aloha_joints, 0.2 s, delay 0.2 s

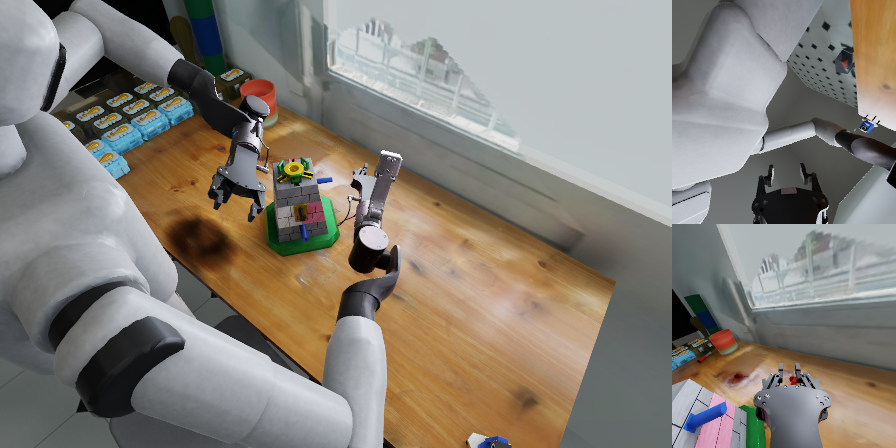R joints 27 38 -49 -88 59 -2 2, 572 -70 140, 79 61 -10, 58 -78 -23, 22. L joints -96 32 121 -95 75 -6 74, 219 -59 293, -69 -73 2, 58 -57 -58, 51. Camera 49 -447 735, 45 43 -78, 69 -73 0
[-1.674, 0.550, 2.105, -1.666, 1.313, -0.103, 1.295, 0.73, 0.476, 0.669, -0.857, -1.539, 1.022, -0.042, 0.039, 0.32]

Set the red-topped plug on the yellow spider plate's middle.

[-1.515, 0.620, 2.070, -1.708, 1.170, -0.125, 1.309, 0.74, 0.517, 0.645, -0.893, -1.465, 0.738, -0.145, 0.048, 0.33]
